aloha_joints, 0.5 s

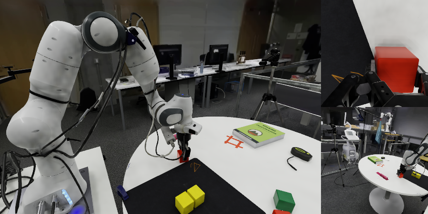R joints -6 28 2 -130 -1 161 12, 540 -34 24, 1 0 -100, 30 95 0, 50. Camera 133 -577 584, 42 82 -38, 88 -47 -3
[-0.102, 0.487, 0.035, -2.268, -0.013, 2.804, 0.206, 0.55]

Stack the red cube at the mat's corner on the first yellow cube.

[-0.221, 0.224, 0.041, -2.395, 0.020, 2.657, -0.029, 0.11]
